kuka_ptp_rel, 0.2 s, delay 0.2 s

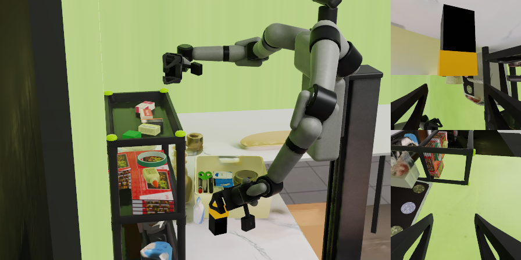R joints -10 64 6 -93 -32 -72 -1, 470 -259 430, 43 90 -11, 0 12 99, 58. L joints -46 49 -98 -76 -133 30 12, 357 142 115, 40 -73 -56, 88 47 0, 79. Camera 753 1793 1003, -17 -92 -35, -98 19 0

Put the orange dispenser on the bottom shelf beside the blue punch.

R: GRIP(58.8)
L: PTP_REL {A1 1.13, A2 -1.74, A3 0.42, A4 2.25, A5 0.18, A6 0.92, A7 0.09}
L: GRIP(80.5)
